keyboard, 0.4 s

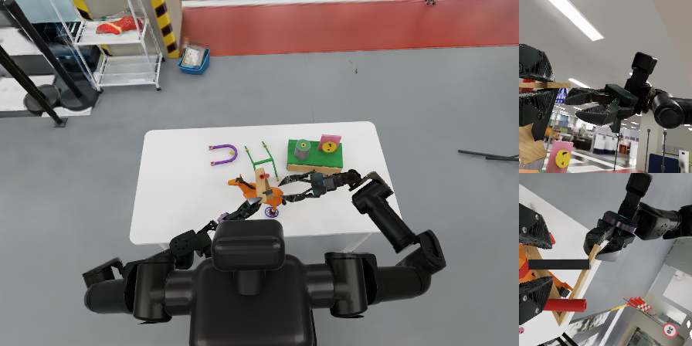R 84 1014 471, -93 36 -4, -21 -45 87, 35. L 4 1006 432, 77 -31 56, 35 94 5, 7. Camera 1280, 0 88 47, 100 0 0

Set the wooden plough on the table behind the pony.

R> a20 f9 w3 j1 L> x7
